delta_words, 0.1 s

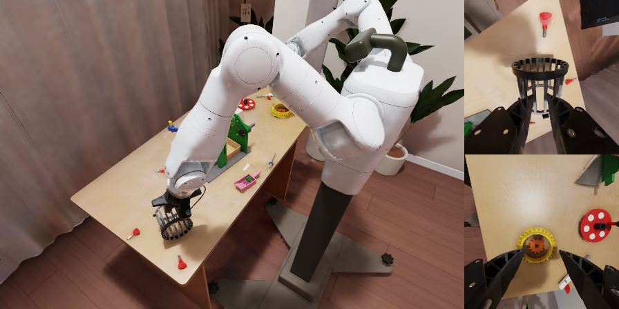R 254 746 1220, -13 99 2, -76 -12 63, 61. L -192 725 506, -30 94 17, -86 -19 -47, 23. Camera 856, 0 69 72, 100 0 0

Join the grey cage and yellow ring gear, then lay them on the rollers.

R right 7 down 11 away 4 cw 1 tipright 3 open 1 L right 0 tipaway 0 close 23
